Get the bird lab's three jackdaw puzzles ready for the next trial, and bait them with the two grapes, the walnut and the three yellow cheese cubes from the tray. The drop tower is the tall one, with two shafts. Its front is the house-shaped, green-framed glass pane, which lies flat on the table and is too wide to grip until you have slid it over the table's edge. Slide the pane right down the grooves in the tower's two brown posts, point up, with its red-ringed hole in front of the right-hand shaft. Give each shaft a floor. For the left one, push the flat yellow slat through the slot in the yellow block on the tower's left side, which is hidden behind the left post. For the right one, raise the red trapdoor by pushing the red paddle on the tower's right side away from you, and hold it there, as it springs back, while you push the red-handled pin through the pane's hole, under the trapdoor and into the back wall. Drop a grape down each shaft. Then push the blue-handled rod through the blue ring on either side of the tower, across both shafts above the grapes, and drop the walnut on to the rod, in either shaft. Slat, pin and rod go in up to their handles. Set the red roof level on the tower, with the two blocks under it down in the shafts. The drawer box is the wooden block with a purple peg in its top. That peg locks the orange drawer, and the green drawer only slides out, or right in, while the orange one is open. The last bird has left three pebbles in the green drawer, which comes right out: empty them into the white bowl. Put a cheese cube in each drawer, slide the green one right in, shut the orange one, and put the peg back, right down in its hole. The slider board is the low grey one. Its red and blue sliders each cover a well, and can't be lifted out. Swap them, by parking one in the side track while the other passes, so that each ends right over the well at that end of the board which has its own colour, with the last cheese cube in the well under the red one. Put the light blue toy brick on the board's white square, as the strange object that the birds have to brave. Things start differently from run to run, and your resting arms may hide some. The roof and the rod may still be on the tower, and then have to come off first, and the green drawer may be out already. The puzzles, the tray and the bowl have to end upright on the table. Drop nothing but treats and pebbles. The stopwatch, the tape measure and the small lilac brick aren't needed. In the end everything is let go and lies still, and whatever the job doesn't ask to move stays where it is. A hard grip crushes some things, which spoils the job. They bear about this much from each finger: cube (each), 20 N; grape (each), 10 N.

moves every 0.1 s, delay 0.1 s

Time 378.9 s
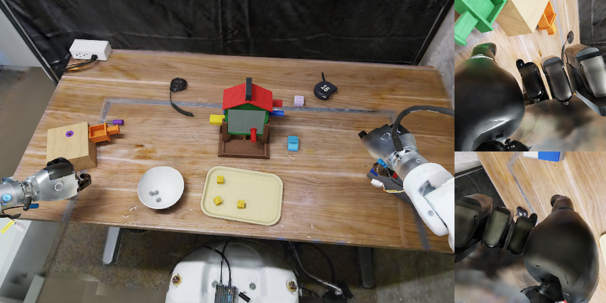C559 R590663347523593527511526404035e630618222 L393699348480575563589488543038e377613231

L538501504493492492500
L538501504493492491500
L538501505494493491500
L537501505494493492500
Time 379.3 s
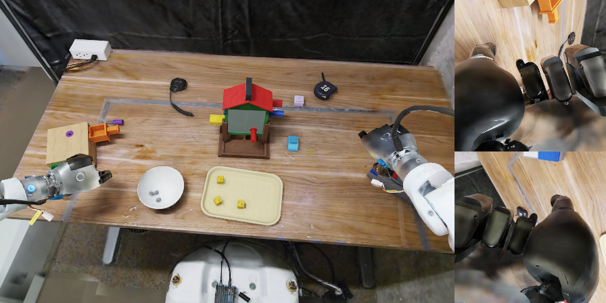C559 R590663347523593527511526404035e630618222 L407699349482583552581482556038e378615233

L538501504494492492500e503514506
L538501504494492492500e504516506
L539501505494492491500
L538500506494492491500
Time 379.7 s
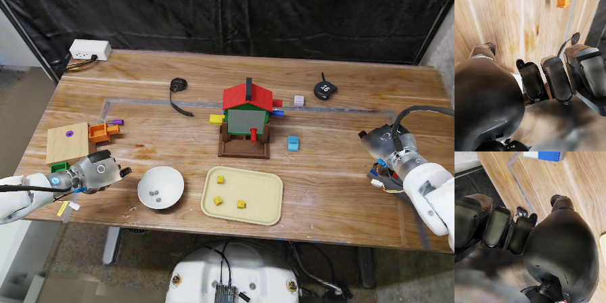C559 R590663347523593527511526404036e630618222 L421700350486590541570479568038e379619235

L537501506494492491500
L537501505494493492500
L538501504494493492500e506520509
L538500505494492491500e508524507
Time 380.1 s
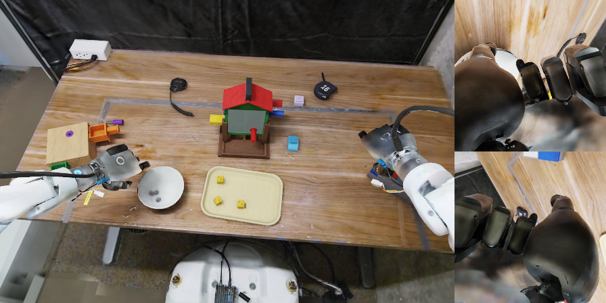C559 R590663347523593527511526404036e630618222 L435700352493595531558479579038e380622239

L540499506494491490500
L539499506494492491500
L540500505494492491500
L539500505494492491500
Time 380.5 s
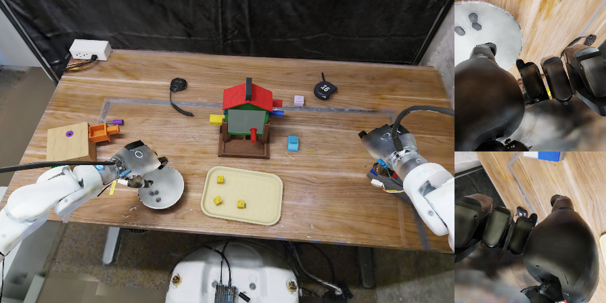C559 R590663347523593527511526404036e630618222 L449701353502598520544481588038e383631242

L540499505494492490500
L540499505494491490500
L540499505494491491500
L540499504494492491500
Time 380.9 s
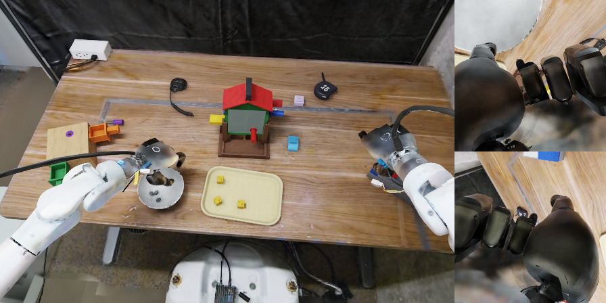C559 R590663347523593527511526404036e630618222 L463701355511599511529486594038e389641245

L540498504494492490500
L540498504494492490500
L540499504493492490500
L526499503496495494500
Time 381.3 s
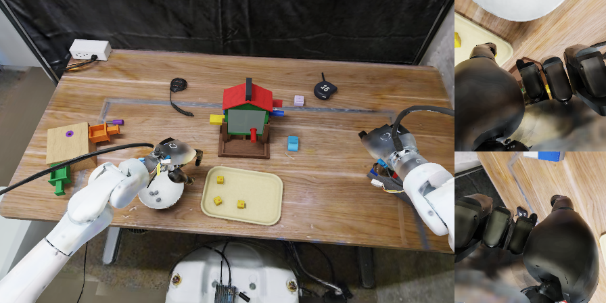C559 R590663347523593527511526404036e630618222 L478702356523597504516493598038e397651248

L522498503497496495500
L522500502496495495500
L524500502496495494500
L516499501498497496500
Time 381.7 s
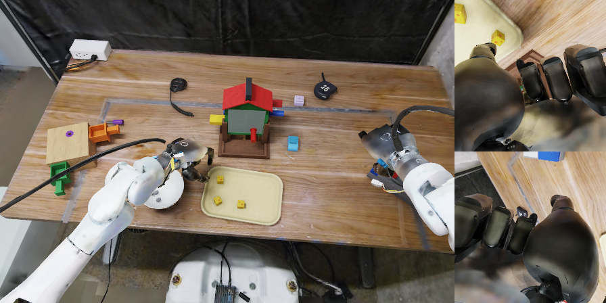C559 R590663347523593527511526404036e630618222 L486702357530595500508498600038e404657250

L509504500
L506509500
L506510500499499499500
L505508500
